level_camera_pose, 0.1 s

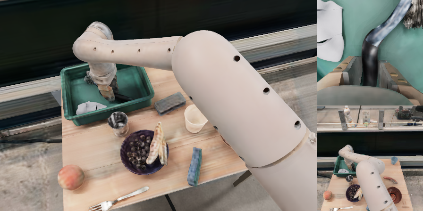R -193 718 530, 0 100 0, 22 0 98, 28. Camera 736, 0 83 56, 100 0 0
R452680383500600500522500598028

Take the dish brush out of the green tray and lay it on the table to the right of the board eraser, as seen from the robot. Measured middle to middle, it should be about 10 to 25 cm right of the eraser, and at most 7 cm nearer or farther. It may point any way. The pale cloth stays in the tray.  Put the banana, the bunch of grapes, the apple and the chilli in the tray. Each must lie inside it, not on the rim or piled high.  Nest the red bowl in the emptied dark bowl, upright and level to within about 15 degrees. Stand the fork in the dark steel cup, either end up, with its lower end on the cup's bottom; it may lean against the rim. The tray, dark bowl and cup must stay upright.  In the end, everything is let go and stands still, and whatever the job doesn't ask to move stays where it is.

R452676383500600500522500598000
